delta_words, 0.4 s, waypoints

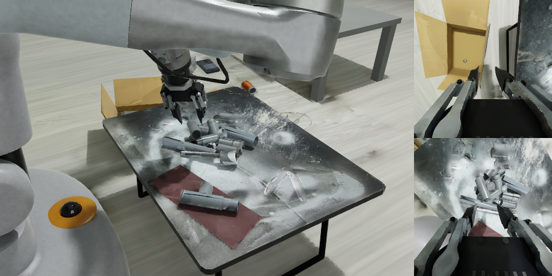R -38 472 808, 15 94 32, 98 -9 -19, 46. L -134 496 1169, 5 100 5, 37 3 -93, 35. Camera 823, 0 54 84, 100 0 0

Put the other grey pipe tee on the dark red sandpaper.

R left 8 down 3 away 53 tipnear 5 ccw 22 tipright 7 open 1 L right 0 tipaway 0 open 1
